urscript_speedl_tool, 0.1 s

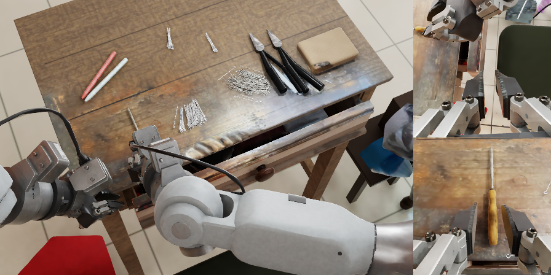R -118 909 461, -29 69 66, 92 0 40, 28. L -151 857 334, 43 86 28, 54 0 -84, 13. Camera 937, 0 88 47, 100 0 0

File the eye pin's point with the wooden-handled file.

speedl(in_tool([-0.005, -0.002, 0.025, 0.00, 0.00, 0.00]), a=5) # right
rq_move(184) # right
speedl(in_tool([0.000, 0.000, 0.000, 0.00, 0.00, 0.00]), a=5) # left
rq_move(223) # left
